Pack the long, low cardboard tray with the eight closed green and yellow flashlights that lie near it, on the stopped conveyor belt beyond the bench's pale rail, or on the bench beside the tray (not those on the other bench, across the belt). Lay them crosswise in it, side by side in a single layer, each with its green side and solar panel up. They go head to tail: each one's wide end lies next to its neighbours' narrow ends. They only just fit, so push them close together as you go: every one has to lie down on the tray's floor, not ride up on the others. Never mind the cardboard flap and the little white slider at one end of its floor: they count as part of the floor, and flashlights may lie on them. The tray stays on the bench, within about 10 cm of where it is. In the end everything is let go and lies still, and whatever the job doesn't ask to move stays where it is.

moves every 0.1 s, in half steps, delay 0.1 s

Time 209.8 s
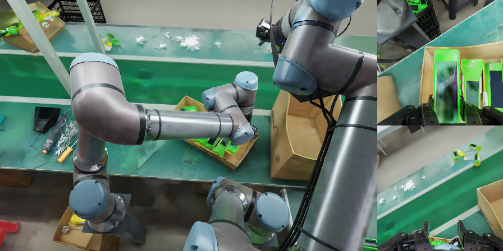C555 R565598390504576564584532456049 L561701370511598486419517556040

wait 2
L500512500
L499524498
L499530498
L498540497
L499544498
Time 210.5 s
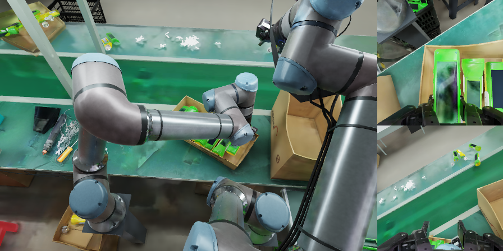C555 R565598390504576564584532456049 L562703370511598486419517556040

L499542498
L499544498
L499546498500502500490
L499542498
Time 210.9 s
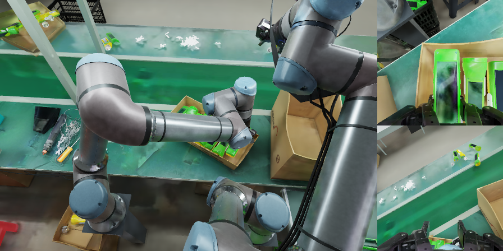C555 R565598390504576564584532456049 L562708370511598486419517556040

L499544498
L500544500
L500540500
L501542502
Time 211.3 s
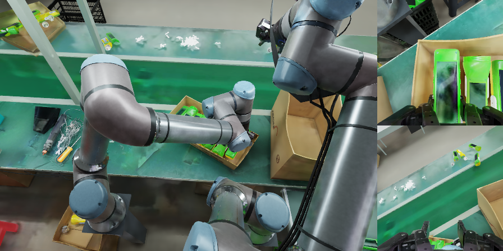C555 R565598390504576564584532456049 L562713370511598486419517557040

L502542503
L503542505
L503540505
L503538505
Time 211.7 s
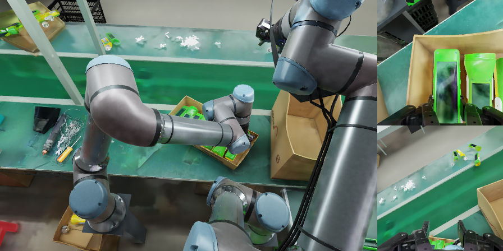C555 R565598390504576564584532456049 L563718370511598486420517557040

L502534506
L502532506
L501526504
L501522504
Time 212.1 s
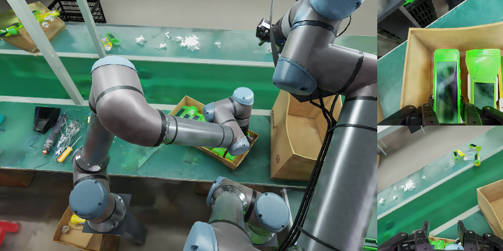C555 R565598390504576564584532456049 L563722371511598486420517557040

L501520504
L501520504
L499520506
L501518504
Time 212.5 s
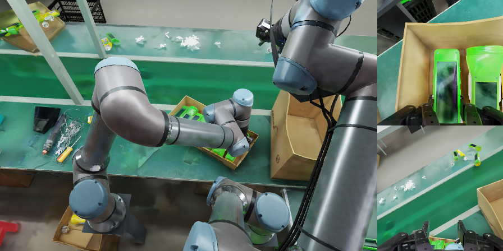C555 R565598390504576564584532456049 L564724371511598486420517557040

L501516504
L499514503
L499512503
L498510504
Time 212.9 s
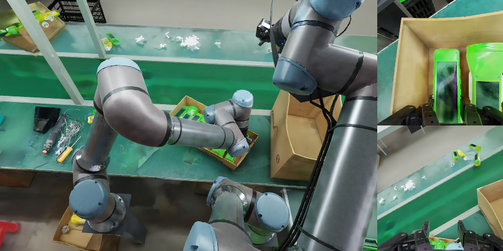C555 R565598390504576564584532456049 L564726372511598486420517557040

L495510503
L495510503
L495510503
L492510503
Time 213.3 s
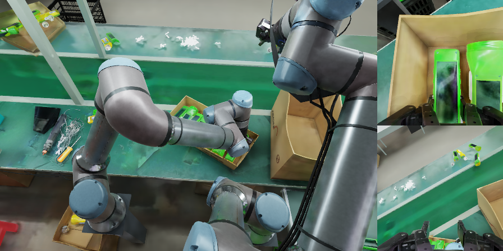C555 R565598390504576564584532456049 L564727372511598486420517557040

L492510503
L492508503
L492508503
L492508503
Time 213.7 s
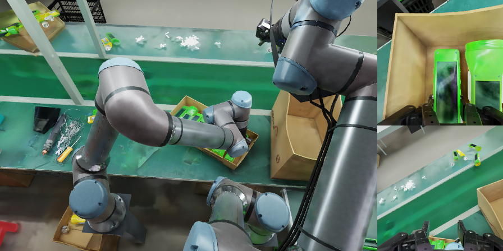C555 R565598390504576564584532456049 L564728372511598486420517557040

L492510503
L492510503
L494508502
L494506502
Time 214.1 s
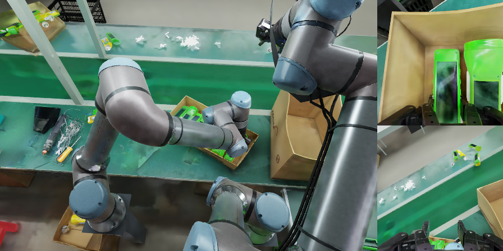C555 R565598390504576564584532456049 L563729373511598486420517557040

L496504501
L496504501
L496504501
L496504501
L496502501
L496502501
L496502501
L496502501
L497502499
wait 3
L497502499498500501514
L497502499498500501508
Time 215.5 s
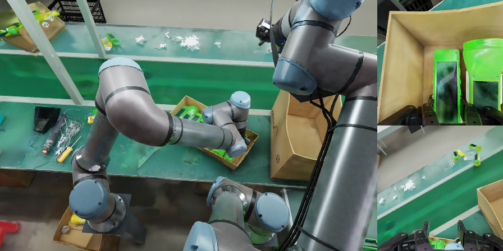C555 R565598390504576564584532456049 L563729373512598486420518557040

L497502499498500501508
L499502498499500503508
L500490500501500502505
L503474501
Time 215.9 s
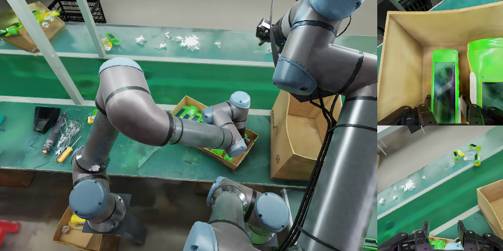C555 R565598390504576564584532456049 L562730373511598485420517557048

L504462499
L504450499
L504446499
L504444499
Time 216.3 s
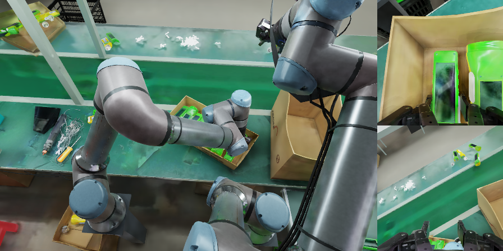C555 R565598390504576564584532456049 L562727373510598486420517557047

L504450499
L504450499
L504450499
L504448499
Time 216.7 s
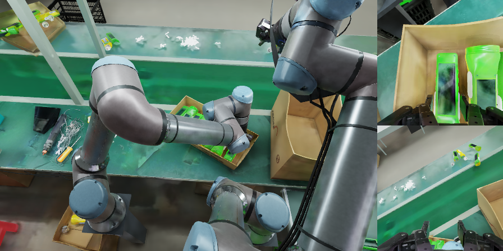C555 R565598390504576564584532456049 L562721373510598486420517557047

L503446501
L503444501
L503442501
L503450501
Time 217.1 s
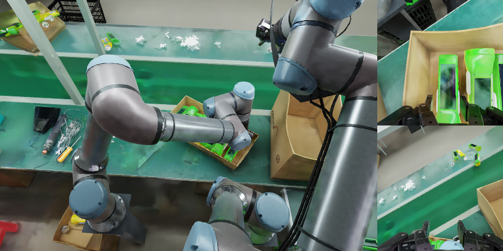C555 R565598390504576564584532456049 L562716373510598486420517557047

L503450501
L503450501
L503448501
L503444501
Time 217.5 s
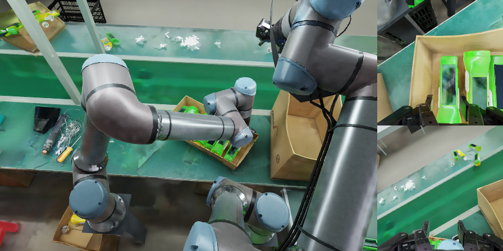C555 R565598390504576564584532456049 L562710373510598486420517557047

L503444501
L503442501
L503450501
L503462501
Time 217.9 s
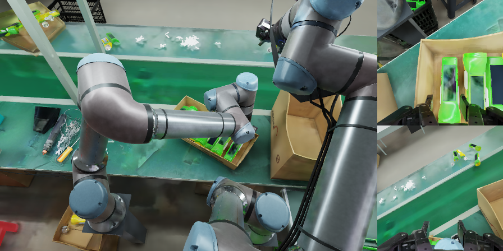C555 R565598390504576564584532456049 L562705373510598486420517557047

L503474501
L503482501
L503488501
L503490501
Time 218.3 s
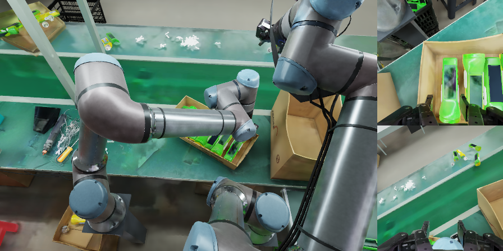C555 R565598390504576564584532456049 L562702373510598486420517557047

L502494499
hold
hold
hold
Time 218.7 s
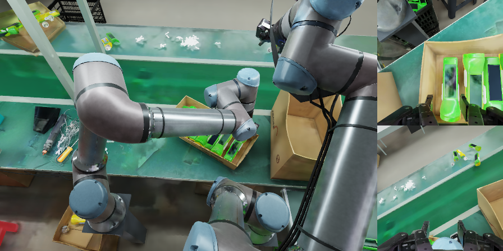C555 R565598390504576564584532456049 L563700373511598486420517557047

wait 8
L484496516
L442484553499496498500
L376466605498492497500
L293444655498488497500
L316450635499490496500
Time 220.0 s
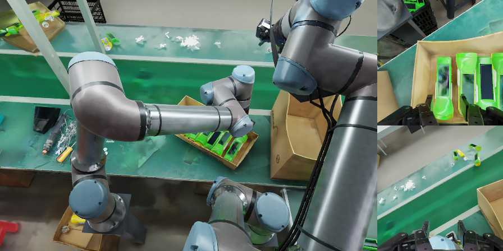C555 R565598390504576564584532456049 L557699378511598486419517556047

L252440652499486496500
L309454610499490496500
L244446619500486493500
L302458586499490496500
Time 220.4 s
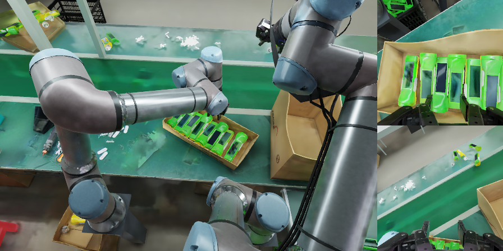C555 R565598390504576564584532456049 L531693396514598486416519552047

L237450587500486493500
L296462561501490494500
L243456554501486494500
L303466534501490494500
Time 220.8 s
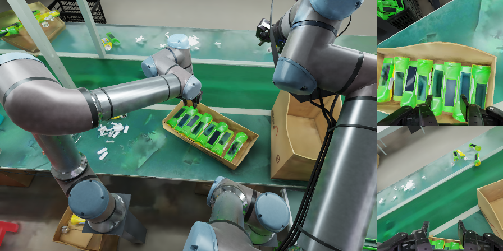C555 R565598390504576564584532456049 L503688406517598487414521547047

L263464523501486494500
L250466508503486493500
L299474501501488494500
L311476490501490494500
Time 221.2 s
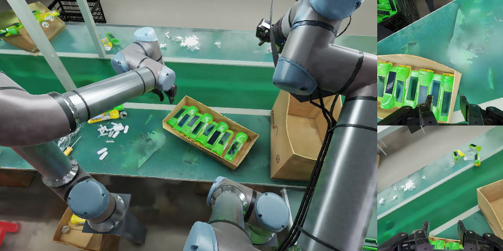C555 R565598390504576564584532456049 L476684410519597488413523543047

L356482485502492496500
L402488488501494497500
L438492492
L467494494
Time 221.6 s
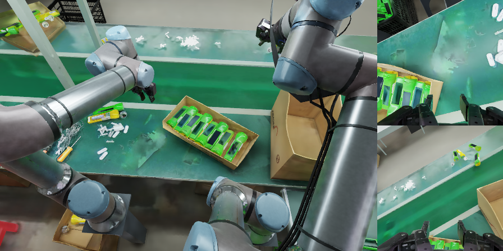C555 R565598390504576564584532456049 L457682409522597490411524540047

L483496497
L492496498
L496498498
hold
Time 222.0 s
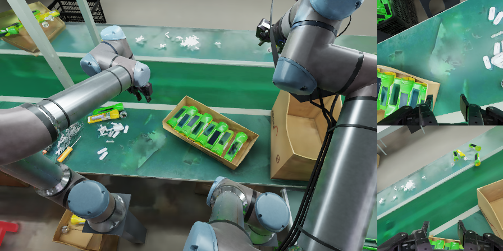C555 R565598390504576564584532456049 L454681409522597490411524539047

hold
hold
hold
hold
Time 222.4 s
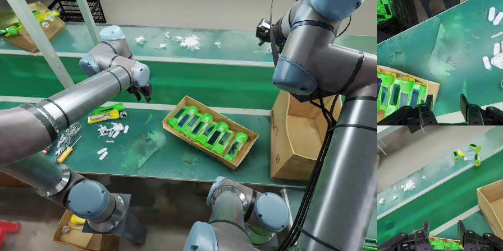C555 R565598390504576564584532456049 L454681408522597490411524539047

hold
hold
hold
hold
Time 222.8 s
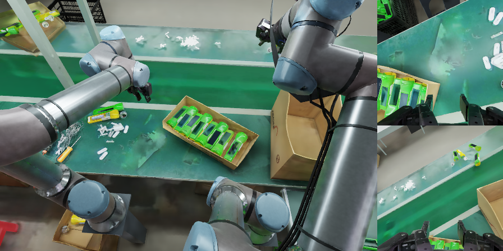C555 R565598390504576564584532456049 L454681408522597490411524539047

hold
hold
hold
hold
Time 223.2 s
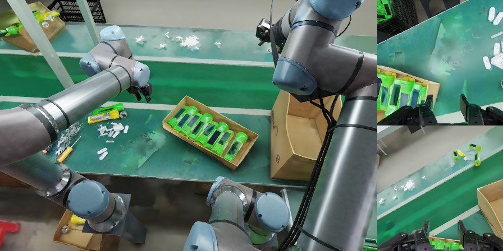C555 R565598390504576564584532456049 L454681408522597490411524539047

done
